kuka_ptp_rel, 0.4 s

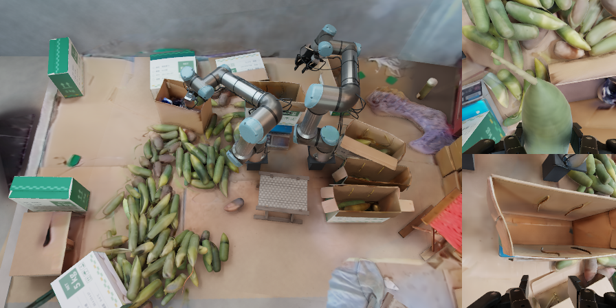R joints 79 -95 103 -86 -69 -11, 434 -64 470, -11 40 -91, 7 92 39, 50. L joints 135 -103 115 -105 -104 72, 238 543 442, 21 -14 -97, 47 88 -3, 55. Camera -949 364 2039, 45 0 -89, 0 -100 0

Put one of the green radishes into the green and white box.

R: GRIP(49.8)
L: PTP_REL {A1 -22.01, A2 -1.07, A3 -3.92, A4 6.08, A5 5.72, A6 -6.75}
L: GRIP(15.2)
